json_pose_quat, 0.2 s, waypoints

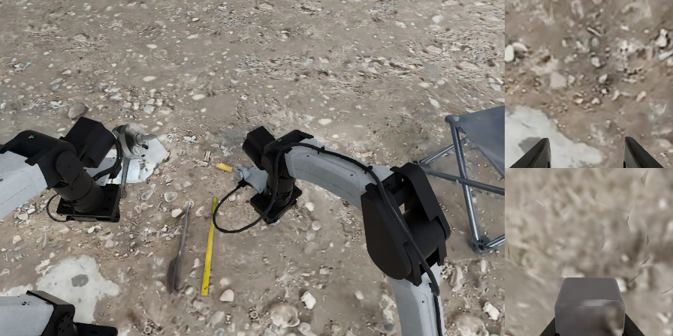R 305 -44 50, 2 10 -100, 79 -61 -5, 27. L 213 292 139, 16 1 -99, 6 -100 0, 41. Camera -132 -50 787, 61 7 -79, 11 -99 0
{"right": {"position": [0.305, -0.044, 0.050], "rotation": [0.040, -0.898, -0.437, -0.029], "gripper": 0.027}, "left": {"position": [0.213, 0.292, 0.139], "rotation": [0.005, -0.996, -0.029, -0.080], "gripper": 0.041}}

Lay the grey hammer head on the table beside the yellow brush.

{"right": {"position": [0.287, -0.015, 0.088], "rotation": [0.038, -0.932, -0.352, -0.076], "gripper": 0.000}, "left": {"gripper": 0.042}}
